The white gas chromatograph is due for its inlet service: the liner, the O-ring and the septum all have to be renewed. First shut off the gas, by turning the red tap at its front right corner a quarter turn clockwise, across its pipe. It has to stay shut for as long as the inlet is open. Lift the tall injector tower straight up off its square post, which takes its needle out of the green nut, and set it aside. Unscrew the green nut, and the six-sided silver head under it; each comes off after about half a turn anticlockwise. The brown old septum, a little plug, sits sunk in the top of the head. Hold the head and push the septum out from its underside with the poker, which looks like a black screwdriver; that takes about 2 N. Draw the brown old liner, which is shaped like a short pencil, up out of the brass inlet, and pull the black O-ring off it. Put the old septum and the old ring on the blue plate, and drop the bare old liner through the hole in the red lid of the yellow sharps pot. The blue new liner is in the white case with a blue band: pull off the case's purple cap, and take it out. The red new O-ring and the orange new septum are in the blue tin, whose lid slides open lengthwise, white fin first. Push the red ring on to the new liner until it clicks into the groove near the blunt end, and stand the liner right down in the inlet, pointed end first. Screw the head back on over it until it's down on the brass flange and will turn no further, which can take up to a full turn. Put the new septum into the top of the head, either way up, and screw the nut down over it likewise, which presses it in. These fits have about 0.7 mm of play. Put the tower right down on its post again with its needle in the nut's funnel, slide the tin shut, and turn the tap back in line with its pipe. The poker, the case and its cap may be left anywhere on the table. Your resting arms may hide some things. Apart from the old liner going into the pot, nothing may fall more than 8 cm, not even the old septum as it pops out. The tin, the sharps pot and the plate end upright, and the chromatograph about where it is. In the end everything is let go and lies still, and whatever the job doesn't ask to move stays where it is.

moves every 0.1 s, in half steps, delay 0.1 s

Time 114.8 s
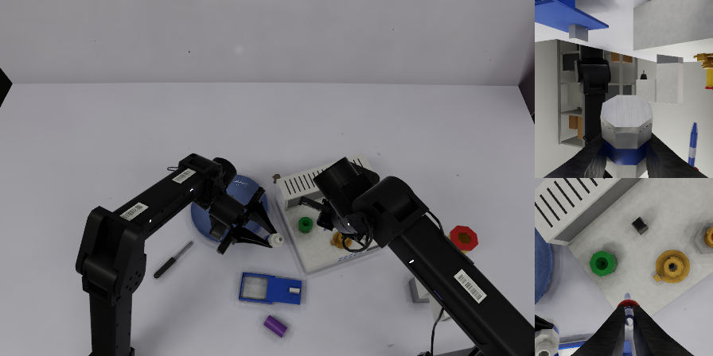C558 R533674332498594535592515464007 L502689324580534451552499585028

R541546510486514480494 L484540385540542543490
R513520500496504494494 L464552388547546548490
R504510499 L451554401552546545490
R502504501 L439556420557546543490
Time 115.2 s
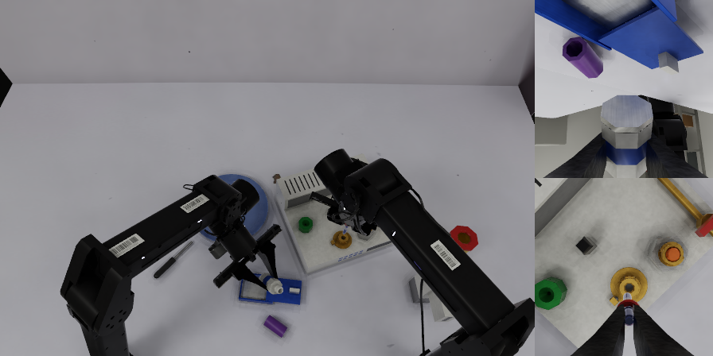C558 R540681335512596526590501456007 L499696302552566445575496566028

R503504499 L431556436562546542490
R503504499 L428554458562544536490
L426552475561542531490
L448548493545530522490
